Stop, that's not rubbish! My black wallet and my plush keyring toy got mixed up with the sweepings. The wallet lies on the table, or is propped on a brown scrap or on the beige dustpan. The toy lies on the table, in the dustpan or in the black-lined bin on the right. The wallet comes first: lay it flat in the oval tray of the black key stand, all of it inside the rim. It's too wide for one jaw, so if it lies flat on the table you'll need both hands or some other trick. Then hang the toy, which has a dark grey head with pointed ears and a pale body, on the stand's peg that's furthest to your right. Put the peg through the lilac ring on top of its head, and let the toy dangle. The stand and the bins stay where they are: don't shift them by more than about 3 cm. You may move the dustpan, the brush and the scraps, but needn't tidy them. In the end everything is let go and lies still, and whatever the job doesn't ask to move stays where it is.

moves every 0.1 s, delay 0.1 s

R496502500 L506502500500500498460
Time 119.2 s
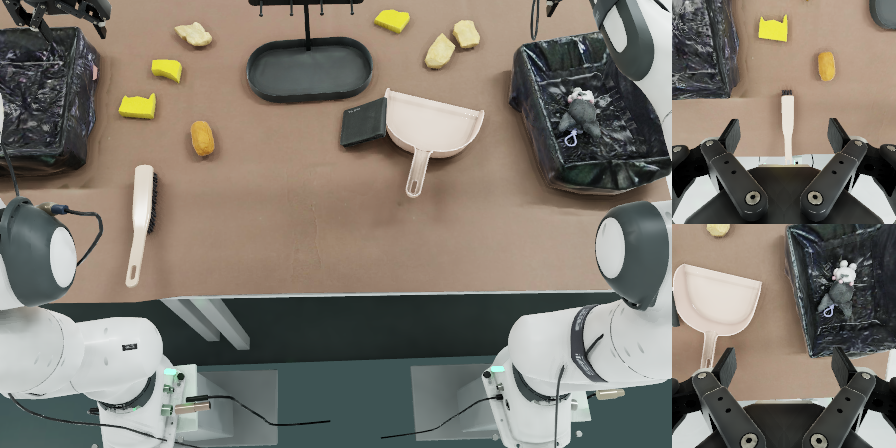C568 R601701426499600504600501495087e602655306 L392704414504600496600496505088e399655300

R493503500 L513505501500500497460
R485507499500500501460 L527510501500501494460
R478510499501500501460 L540515502501501490466
R476510500501501502460 L540516502501501490480
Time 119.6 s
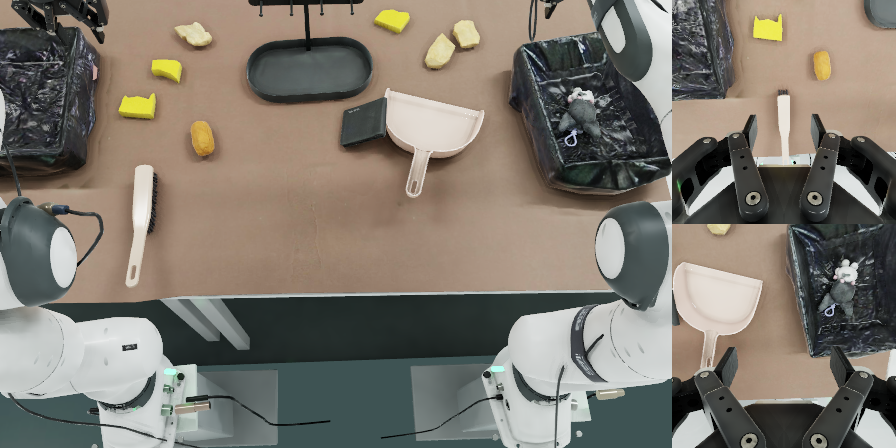C568 R599702425499600503600501497069e602655306 L397705414509600495600492504046e400656300

R472512499501501502465 L542518503502500490491
R469513498501502503480 L544519502502499489500
R465514498502502503490 L548519501502499488500
R471511497502502503500 L538515499501498491500
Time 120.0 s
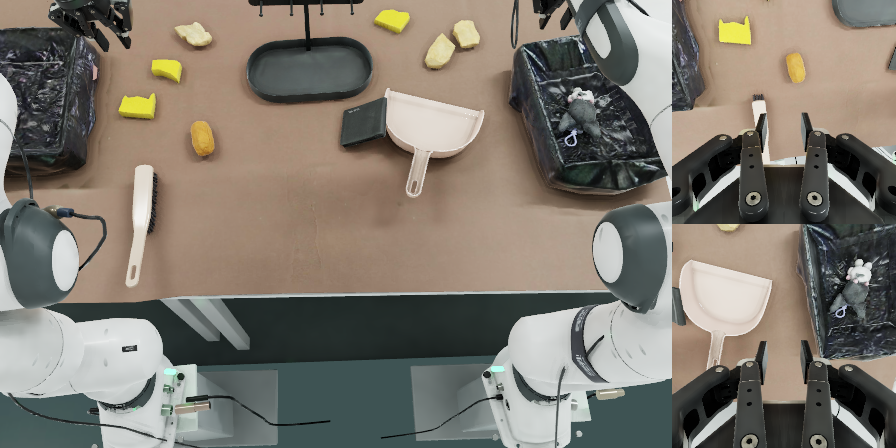C568 R592706426498600503600502497034e601655306 L410711416519598496598481501038e400656300

R470511496502502503500 L538516498501498491500
R469512495502502504500 L541516499502498490500
R466513495502502504500 L546518499502499488500
R471510494502502503500 L537515498502499491500
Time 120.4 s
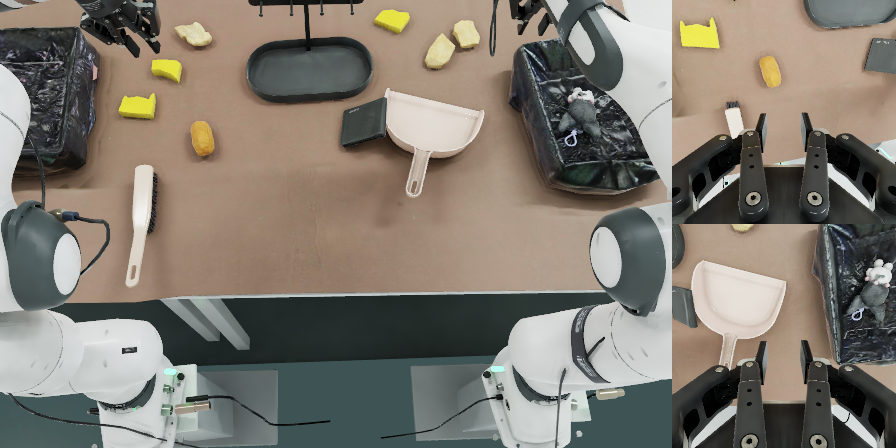C568 R584711426496600503600504497034e600655306 L421716417528596496596472500038e401656300

R471511493502502503500 L537516498502499491500
R470512493502502503500 L539516498502499490500
R467514493502502504500 L544519498502499488500
R472512493502502503500 L536516498502499490500
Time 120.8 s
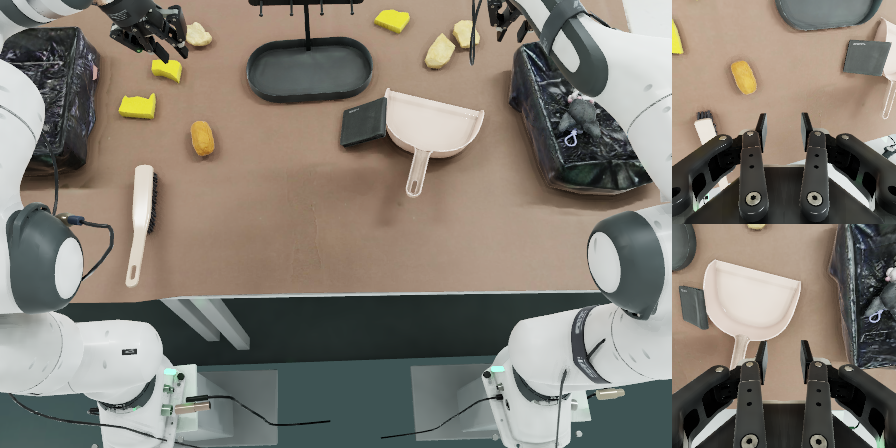C568 R576715426495600504600505497034e599655305 L433720418537593497593463500038e402656300

R472513493502502503500 L536518498502500490500
R471514493502503503500 L537519499502501490500
R468516493502503504500 L542521500502501488500
R473512493502502503500 L534519501502501490500
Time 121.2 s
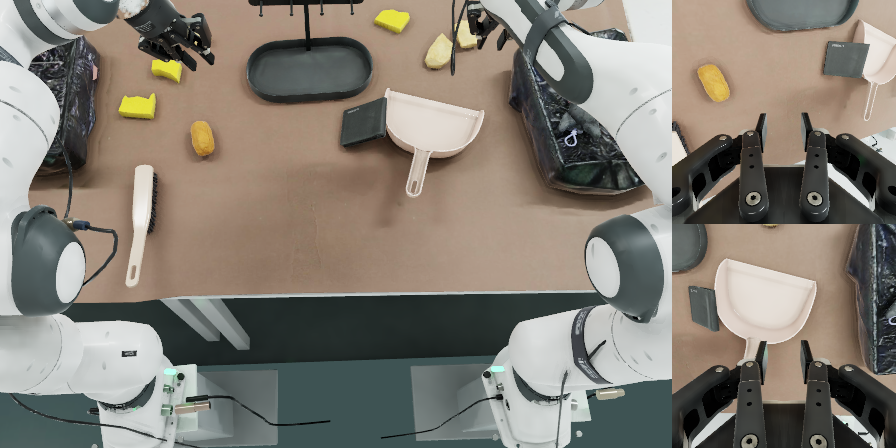C568 R568720425493600504600507497034e599655305 L444726418545589497589455500038e402656300

R473513494502502503500 L535521502502501490500
R472515494502502504500 L536522503503502489500
R469517495502503504500 L541524503503502488500
R474515495501502503500 L533521502503501490500
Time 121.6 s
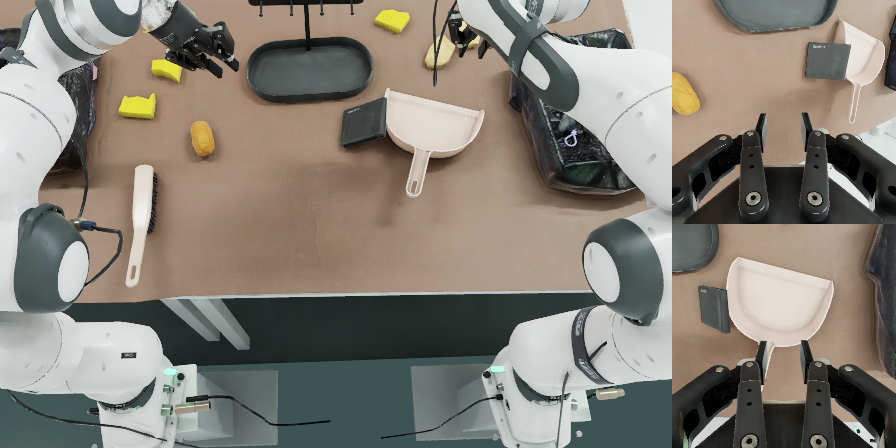C568 R561725424491599505600509497034e598655305 L454732419554584498584446498038e403656302

R473516495501502503500 L534522502502501490500
R472518497501502504500 L535523502503501490500
R469521498501503504500 L539525503503501489500
R474518499501502504500 L532521502503501491500
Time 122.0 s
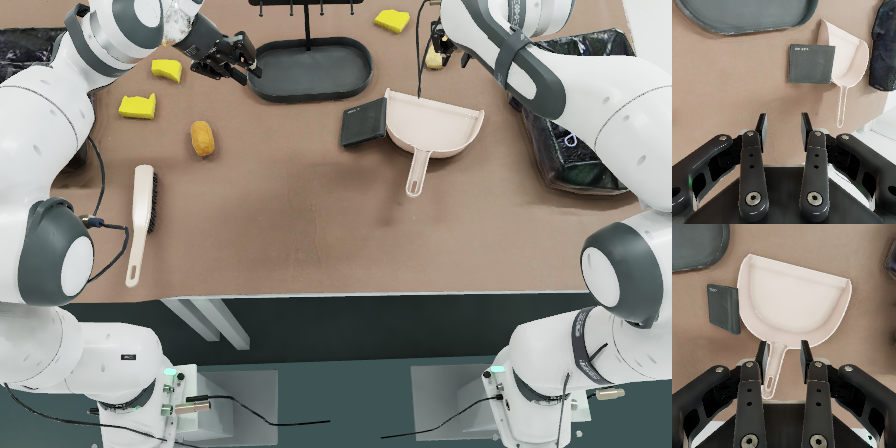C568 R554730423490599506599510497034e597655305 L464738419562579498579438497038e404657306

R473519499501502504500 L533523502502501490500
R473521500501502504500 L534524503503501489500
R470523499501503504500 L537528504503501488500
R475519499501502503500 L530524503503501491500
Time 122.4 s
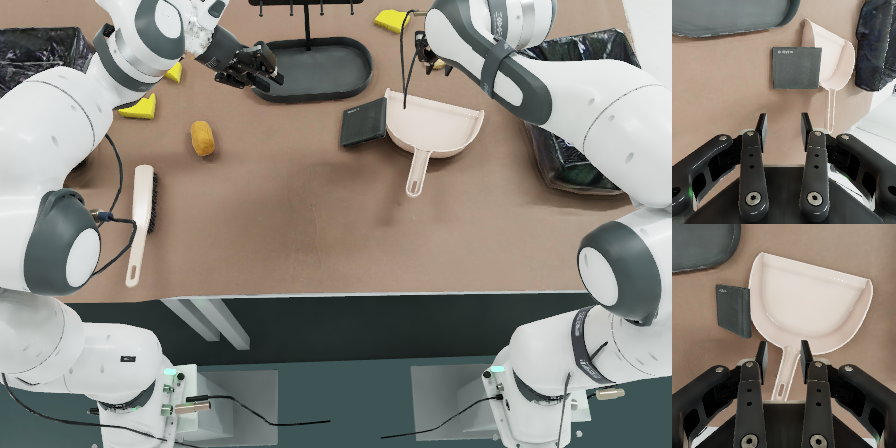C568 R547737422488599506599512497034e596655307 L475745420569572498572431495038e405658310

R474520499501502503500 L530526503502501491500
R474521499501502504500 L532526504502501490500
R472524499501502504500 L536529504503501489500
R476521499500502503500 L529525504503500491500
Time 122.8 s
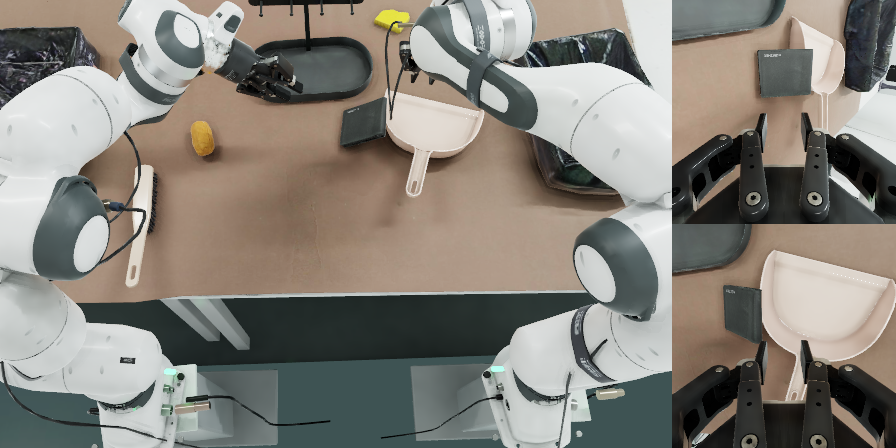C568 R541743422486599507599514497034e595656309 L484753420576565497565424494038e407661316

R477522499500503503500 L530528504503500492500
R476522500500503503500 L531529504503500491500
R475524500501502503500 L533530505503500491500
R478520499501502503500 L528526505502500493500
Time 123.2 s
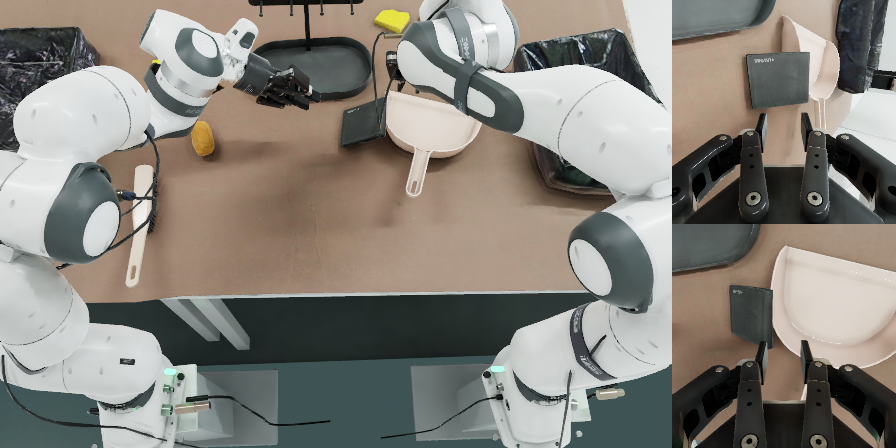C568 R535750422485599507599515496034e594656312 L492761420581559497558419493038e408664323

R481517499501502503500 L526524507502500494500
R485514499500502502500 L524519509502500495500
R487511500500502502500 L522515511503499495500
R487509500501502502500 L520513510503499496500
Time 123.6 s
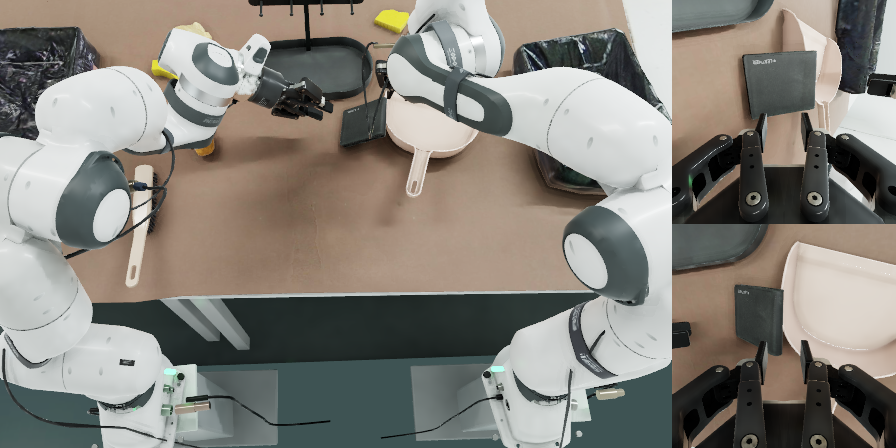C568 R531755421484598507599516497034e593657314 L498769420583555496555417492038e410667328

R488508500501502502500 L518511510503499496500
R489507500 L516509509502499497500
R491504500 L512505509502499497500
R492504500 L511504509502499498500
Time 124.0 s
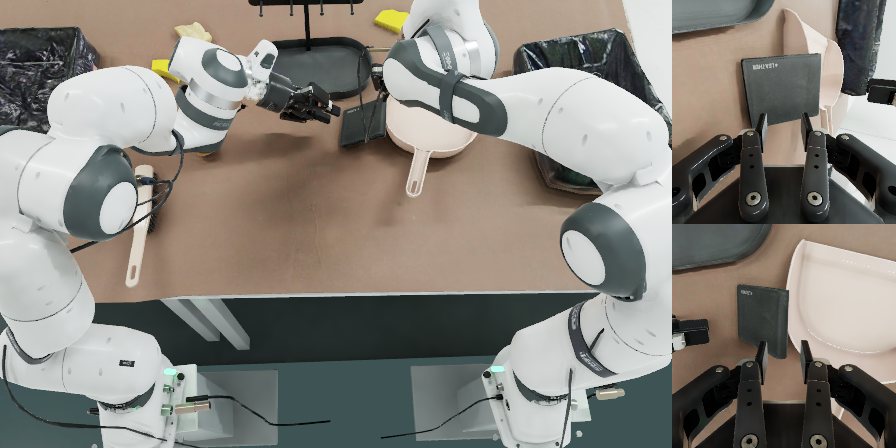C568 R530757421483598507599517497034e592658315 L501773420584554496554416492038e411669332

R492504500 L511504509503499498500
R492505500 L512505508503499498500
R491505500 L513507508503499498500
R492505500 L512506508503499498500
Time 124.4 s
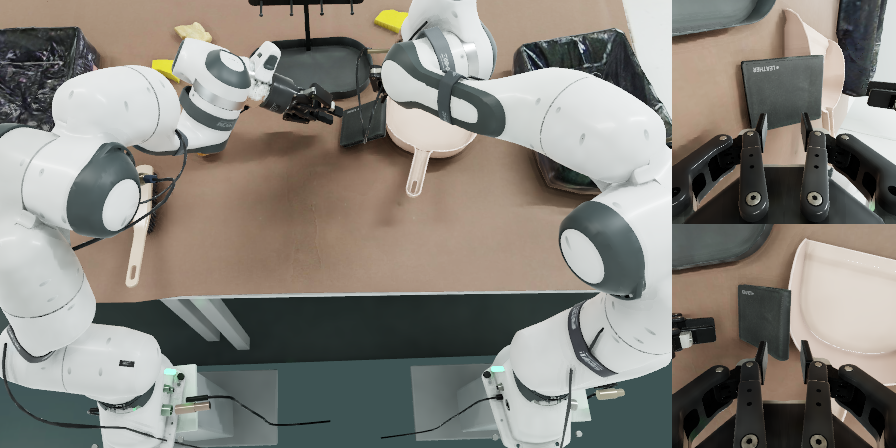C568 R529759421483598507598517496034e592658316 L503774420584554496553416492038e411670333

R493503500 L510504508502499498500
R494502500 L508501508502498498500
R495501500 L506500508502498498500
R495500500 L506499508503498498500
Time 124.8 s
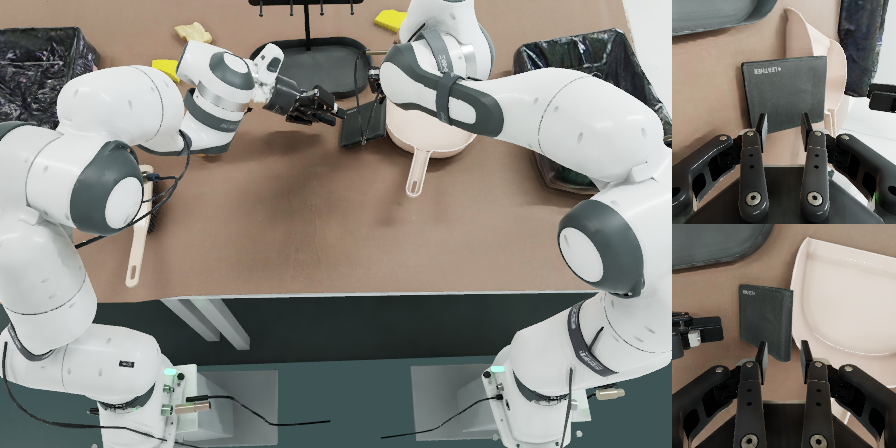C568 R528759421483598507598517496034e592658316 L504775421585553496553415492038e412671334

R496500500 L506499507503499498500
R498500500 L506499507503499499500
L506499506
L506499506
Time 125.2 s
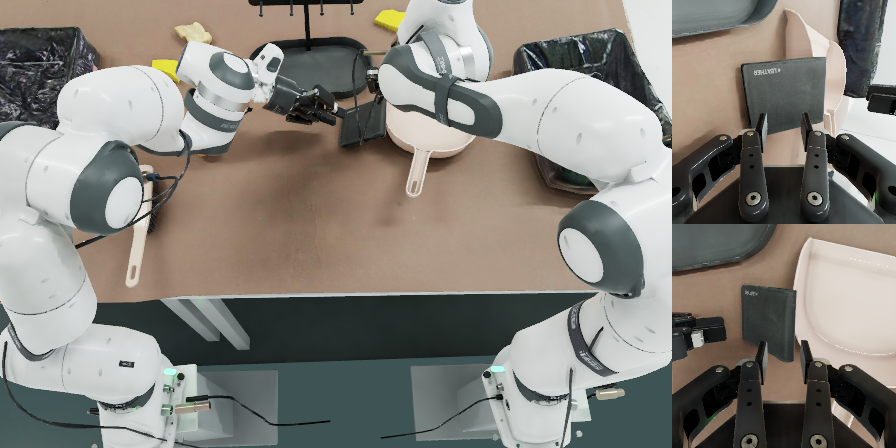C568 R527759421483598508598518495034e592658316 L504775421585553496553415492038e412671334

L505499506
L505499506
L505499506
L505499506
L505499506
L505499506
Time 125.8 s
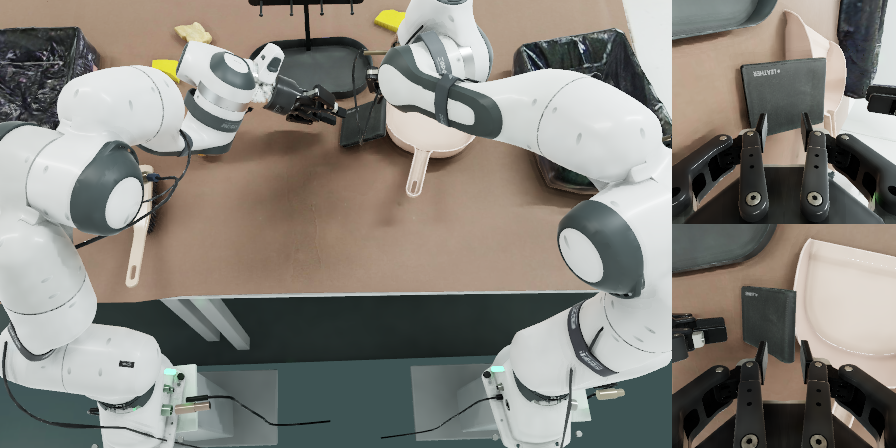C568 R527759421483598508598518495034e592658316 L504775421585553497553416491038e412671334

L504500504
L502501503
L501501502
L501501502
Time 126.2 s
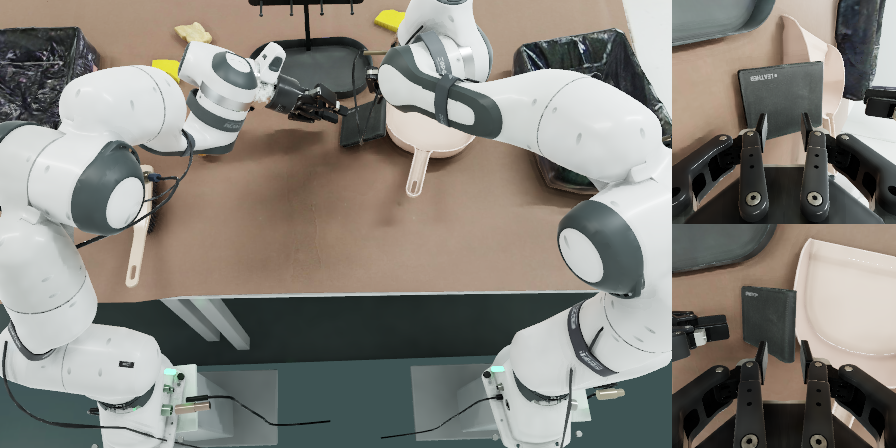C568 R527759421483598508598518495034e592658316 L505775422585553498552415490038e412671334

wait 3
R499506499 L503504500500500502519
R499512499 L506509499500499504519
R498523498 L510517497500499508518
R497532498 L514523495500499511506
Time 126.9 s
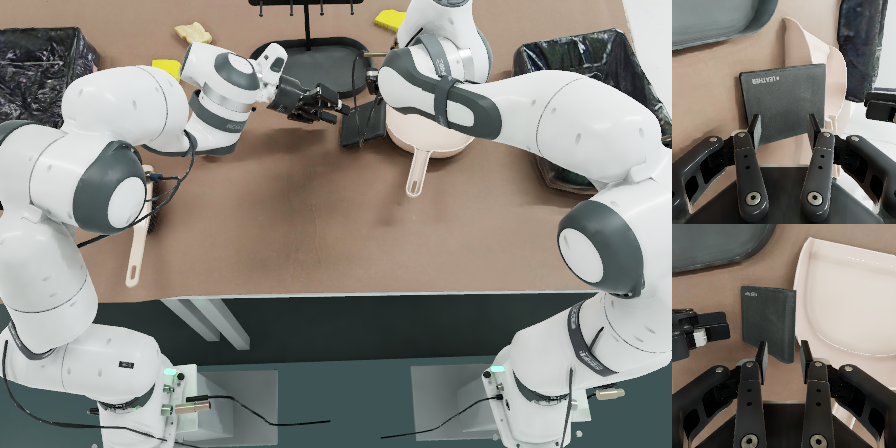C568 R527762421482598508598518495034e592658317 L506777423584555500555417490057e414672335

R496532499 L513521495499499510500
R495529500 L509516496498500508500
R493521502 L506510499498500505500
R492514503 L504507500498500504500
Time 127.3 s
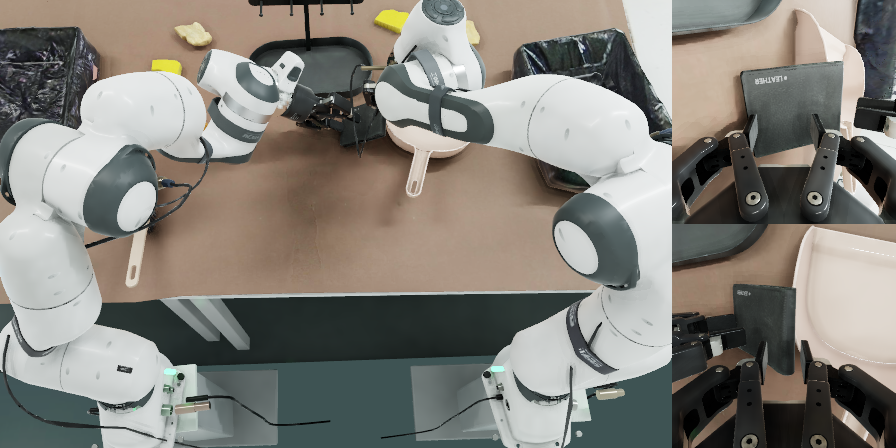C568 R526771420482598508598519494034e591659319 L511782421580560501560420489057e417673336

R491510503 L504506500498500503500
R491508504 L506506499498500503500
R494506505 L506505499497500503500
R495505505 L505505498497500503500
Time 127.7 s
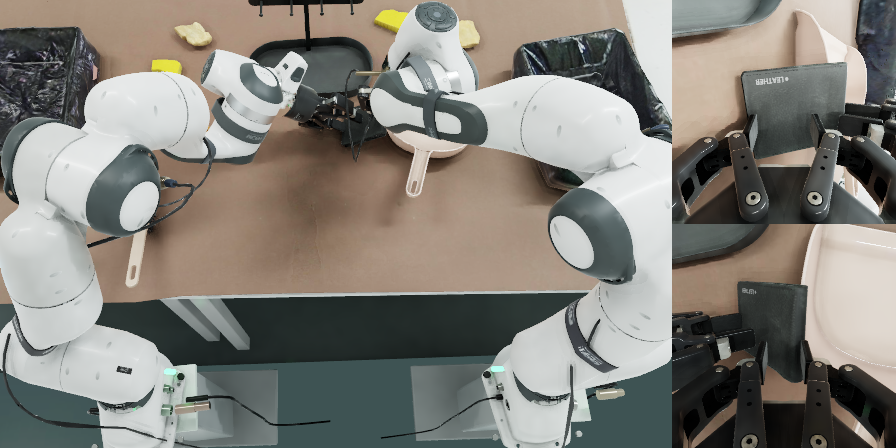C568 R523773419481598508598519494034e590660321 L512783422580560502560421489057e417674336

R496504505 L505504498497501503500
R495504505 L505504498497501503500
R495502505 L506503498497501503500
R495501505 L506501498497501503500
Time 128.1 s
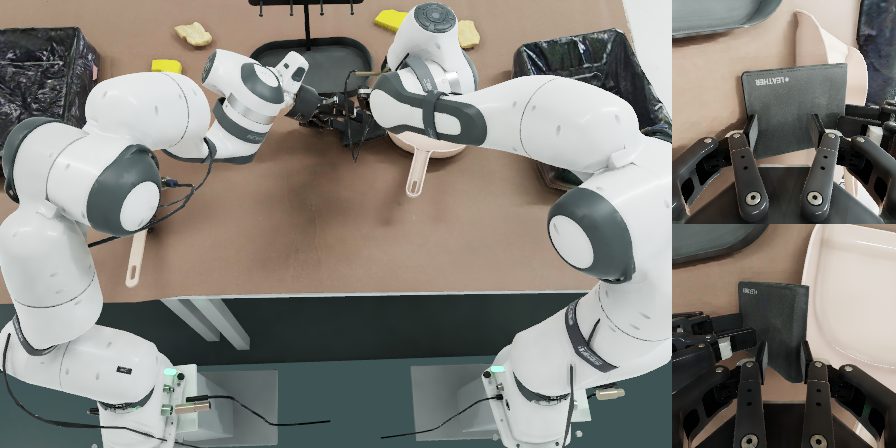C568 R523773419482598508598519494034e590660321 L512783422579561502560421489057e417674336

R494497505 L506498498497501503500
R494494505 L506496497497500502500
R495490505500498502500 L504491497498500505500
R496487504501498505500 L501487497498500507500
